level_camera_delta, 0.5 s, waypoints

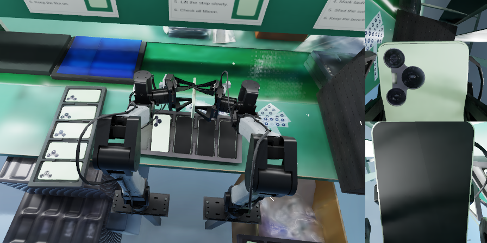R 59 612 460, -96 5 29, -1 98 -22, 98. L 39 620 490, 98 6 19, 1 -98 22, 70. Camera 832, 1 86 51, 100 -1 0

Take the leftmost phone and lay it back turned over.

R500500500500500500462 L500500500500500500490
